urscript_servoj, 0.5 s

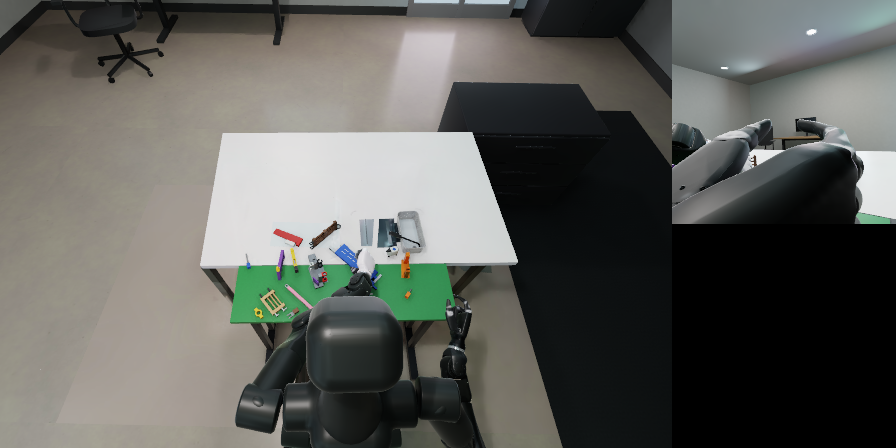R joints 20 -27 -3 -21 38 -15 -23, 317 -379 169, 78 41 47, 50 -87 -6, 25, tips 2 91 167, 2 135 185, -10 96 122, -27 101 119, -48 106 117. L joints -54 -10 -48 39 102 6 -42, 545 -83 11, 46 45 -76, 70 -72 -1, 55, tips -5 91 166, -4 161 173, 7 110 114, 24 113 115, 42 111 114. Camera -88 40 1249, 56 -3 -83, -4 -100 1
servoj([0.3480, -0.4635, -0.0479, -0.3646, 0.6693, -0.2661, -0.4000]) # right
rq_move(188) # right
set_thumb([0.002, 0.091, 0.167]) # right
set_index([0.002, 0.135, 0.185]) # right
set_middle([-0.010, 0.096, 0.122]) # right
set_ring([-0.027, 0.101, 0.119]) # right
set_little([-0.048, 0.106, 0.117]) # right
servoj([-0.9366, -0.1766, -0.8293, 0.6842, 1.7759, 0.1094, -0.7372]) # left
rq_move(106) # left
set_thumb([-0.005, 0.091, 0.166]) # left
set_index([-0.004, 0.161, 0.173]) # left
set_middle([0.007, 0.110, 0.114]) # left
set_ring([0.024, 0.113, 0.115]) # left
set_little([0.042, 0.111, 0.114]) # left

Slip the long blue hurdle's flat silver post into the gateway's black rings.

rq_move(178) # right
set_index([0.002, 0.134, 0.185]) # right
servoj([-0.9380, -0.1700, -0.8311, 0.6522, 1.7750, 0.1015, -0.7666]) # left
rq_move(70) # left
set_thumb([-0.005, 0.088, 0.166]) # left
set_index([-0.004, 0.164, 0.173]) # left
